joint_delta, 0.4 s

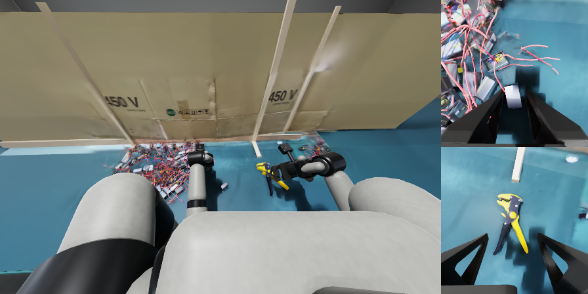R joints 23 38 14 -149 43 83 7, 412 -224 100, 48 14 -86, 28 -96 0, 90. L joints 19 -8 -5 -121 -4 78 11, 493 156 15, 47 7 -88, 13 -99 -1, 40. Torso joints 653. Base. Camera 64 58 616, 70 0 -71, 0 -100 0

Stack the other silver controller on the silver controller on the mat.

R500500500500500500500501 L500497502500499500496474 B500500500
